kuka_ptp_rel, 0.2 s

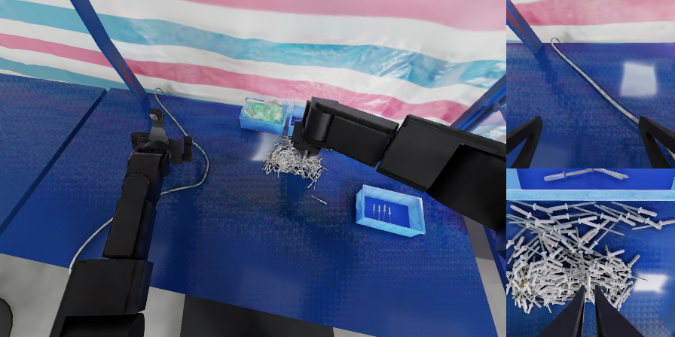R joints -49 19 73 -72 -75 -63 67, 584 -136 42, -1 0 -100, -26 -97 0, 10. L joints 7 -7 -1 86 0 -1 -34, 616 252 77, 85 5 -52, -1 -99 -13, 99. Torso joints 40. Base. Camera 221 23 584, 50 -1 -86, -1 -100 1

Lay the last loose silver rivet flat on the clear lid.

R: PTP_REL {A1 0.87, A2 -0.41, A3 -0.45, A4 0.70, A5 0.00, A6 0.07, A7 -1.04}
R: GRIP(9.7)
